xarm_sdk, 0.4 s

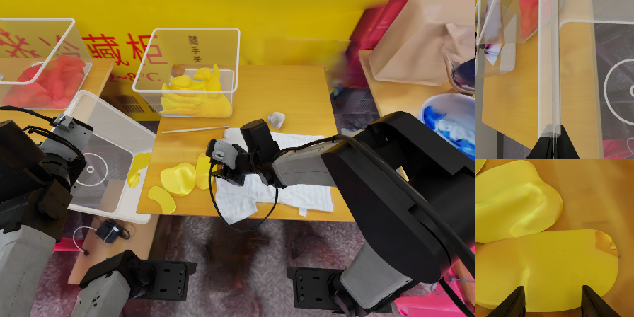R 287 82 13, 11 81 -58, 99 -13 2, 38. L 238 420 181, 56 68 -46, -2 -55 -83, 3. Camera 58 -4 547, 44 4 -90, 4 -100 -2
right.set_servo_cartesian([286.9, 82.4, 12.8, 178.4, -54.6, 84.1])
right.set_gripper_position(327)
left.set_servo_cartesian([238.5, 420.2, 181.0, -119.1, -17.4, -29.9])
left.set_gripper_position(26)

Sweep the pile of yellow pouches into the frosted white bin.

right.set_servo_cartesian([292.6, 147.2, 4.9, 181.1, -54.9, 82.9])
right.set_gripper_position(325)
left.set_servo_cartesian([238.2, 420.3, 180.7, -119.1, -17.3, -29.9])
left.set_gripper_position(0)
